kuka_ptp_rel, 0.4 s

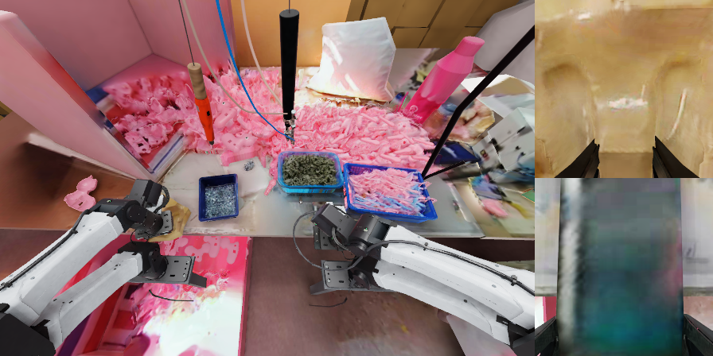R joints 52 43 19 -53 14 49, 110 -237 34, 32 1 -95, 3 -100 0, 79. L joints -3 45 21 -56 -8 -21, 123 326 36, 17 12 -98, 32 -95 -6, 31. Camera -85 -48 663, 56 3 -82, 3 -100 -2

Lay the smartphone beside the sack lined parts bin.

R: PTP_REL {A1 -0.04, A2 0.86, A3 -2.49, A4 3.48, A5 -0.14, A6 -0.07}
R: GRIP(39.3)
L: PTP_REL {A1 0.01, A2 0.38, A3 -0.60, A4 0.82, A5 0.02, A6 0.07}
L: GRIP(0.0)
